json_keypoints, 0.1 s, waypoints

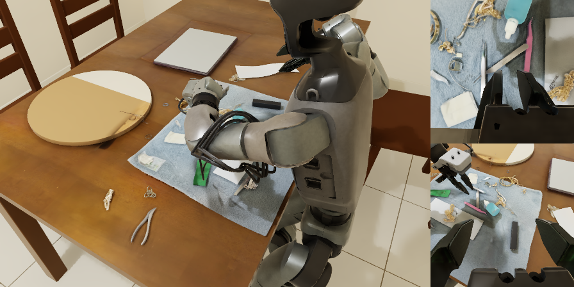R 177 -268 181, 73 36 -58, 43 -90 -1, 82. L 283 -78 45, -4 -46 -89, -100 5 1, 19. Camera -87 554 661, 37 -63 -68, -87 -50 0
{"right": {"points": [89.6, -310.9, 251.0, 154.8, -221.7, 181.8, 199.0, -313.4, 180.3]}, "left": {"points": [287.5, -23.2, 151.9, 263.8, -77.2, 45.5, 302.8, -79.2, 45.0]}}

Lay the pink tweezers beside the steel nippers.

{"left": {"points": [259.1, -34.5, 149.1, 234.6, -89.3, 43.3, 274.5, -92.2, 43.1]}}
